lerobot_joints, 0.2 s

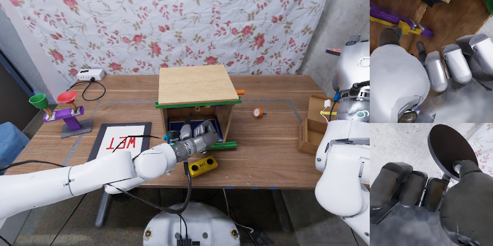R joints -84 -37 -4 -140 -122 -50 22, 458 -383 401, 68 -70 -25, -24 11 -97, 6, tips -51 -156 224, -52 -168 226, -20 -142 134, -1 -145 130, 17 -145 120. L joints 29 55 74 -132 168 -21 -10, 484 -16 164, 94 -8 34, 1 -97 -24, 35, tips -77 146 216, -78 192 217, -35 150 115, -16 152 116, 7 157 113. Camera 42 28 609, 68 1 -74, 0 -100 -1
{"right_j1.pos": -84.5, "right_j2.pos": -37.4, "right_j3.pos": -3.6, "right_j4.pos": -139.9, "right_j5.pos": -121.7, "right_j6.pos": -49.6, "right_j7.pos": 21.6, "right_grip.pos": 6, "right_thumb_x.pos": -50.9, "right_thumb_y.pos": -155.9, "right_thumb_z.pos": 224.4, "right_index_x.pos": -52.0, "right_index_y.pos": -168.3, "right_index_z.pos": 225.9, "right_middle_x.pos": -20.5, "right_middle_y.pos": -141.5, "right_middle_z.pos": 133.6, "right_ring_x.pos": -0.9, "right_ring_y.pos": -145.1, "right_ring_z.pos": 130.2, "right_little_x.pos": 17.3, "right_little_y.pos": -145.5, "right_little_z.pos": 119.5, "left_j1.pos": 28.5, "left_j2.pos": 55.0, "left_j3.pos": 73.6, "left_j4.pos": -132.1, "left_j5.pos": 168.5, "left_j6.pos": -20.6, "left_j7.pos": -10.0, "left_grip.pos": 36, "left_thumb_x.pos": -76.7, "left_thumb_y.pos": 145.9, "left_thumb_z.pos": 215.9, "left_index_x.pos": -78.1, "left_index_y.pos": 191.8, "left_index_z.pos": 216.9, "left_middle_x.pos": -35.4, "left_middle_y.pos": 149.6, "left_middle_z.pos": 115.0, "left_ring_x.pos": -15.6, "left_ring_y.pos": 151.5, "left_ring_z.pos": 115.7, "left_little_x.pos": 7.4, "left_little_y.pos": 157.1, "left_little_z.pos": 113.1}

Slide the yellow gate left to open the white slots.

{"right_j1.pos": -81.2, "right_j2.pos": -31.7, "right_j3.pos": -4.8, "right_j4.pos": -136.8, "right_j5.pos": -127.8, "right_j6.pos": -49.6, "right_j7.pos": 27.5, "right_grip.pos": 0, "right_thumb_x.pos": -51.0, "right_thumb_y.pos": -155.8, "right_thumb_z.pos": 224.5, "right_index_x.pos": -52.0, "right_index_y.pos": -168.4, "right_index_z.pos": 225.9, "right_middle_x.pos": -20.5, "right_middle_y.pos": -141.5, "right_middle_z.pos": 133.6, "right_ring_x.pos": -0.9, "right_ring_y.pos": -145.1, "right_ring_z.pos": 130.2, "right_little_x.pos": 17.3, "right_little_y.pos": -145.5, "right_little_z.pos": 119.5, "left_j1.pos": 25.2, "left_j2.pos": 55.7, "left_j3.pos": 77.0, "left_j4.pos": -132.2, "left_j5.pos": 167.4, "left_j6.pos": -20.2, "left_j7.pos": -11.4, "left_grip.pos": 35, "left_thumb_x.pos": -76.8, "left_thumb_y.pos": 145.7, "left_thumb_z.pos": 215.9, "left_index_x.pos": -78.4, "left_index_y.pos": 192.5, "left_index_z.pos": 216.9, "left_middle_x.pos": -35.4, "left_middle_y.pos": 149.6, "left_middle_z.pos": 115.0, "left_ring_x.pos": -15.6, "left_ring_y.pos": 151.5, "left_ring_z.pos": 115.7, "left_little_x.pos": 7.4, "left_little_y.pos": 157.1, "left_little_z.pos": 113.1}
